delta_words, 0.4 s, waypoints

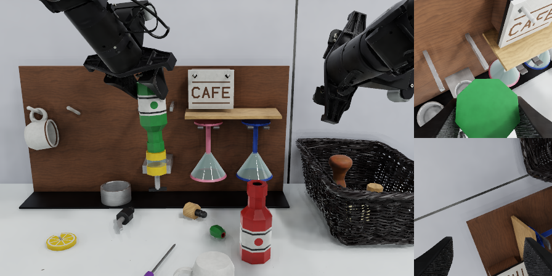R 193 97 684, -8 33 94, -27 90 -34, 63. L -96 122 707, 37 73 58, 88 -7 -47, 44. Camera 355, 0 28 96, 100 0 0

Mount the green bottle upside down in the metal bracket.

R right 9 down 7 near 2 cw 1 tipright 1 open 1 L left 1 up 6 away 21 tipaway 4 cw 1 tipleft 3 close 12
